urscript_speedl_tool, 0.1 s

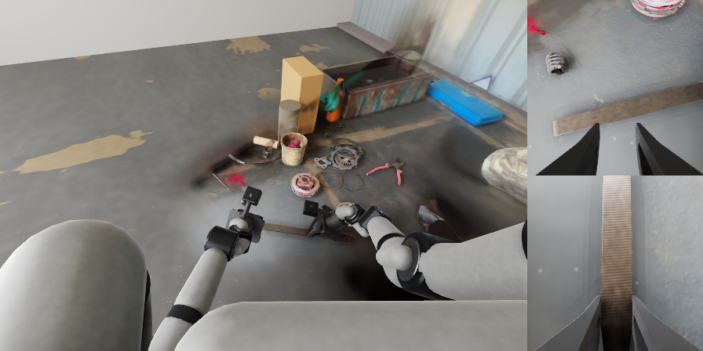R 157 741 467, -58 81 10, 17 0 98, 23. L -27 663 461, 31 66 68, 91 0 -41, 29. Base. Camera 766, 0 71 70, 100 0 0

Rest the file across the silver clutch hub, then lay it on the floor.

speedl(in_tool([-0.004, 0.000, 0.004, 0.00, 0.00, 0.00]), a=5) # right
rq_move(255) # right
speedl(in_tool([-0.006, 0.002, 0.004, 0.00, 0.00, 0.00]), a=5) # left
rq_move(169) # left
set_base([0.000, 0.000, 0.00])
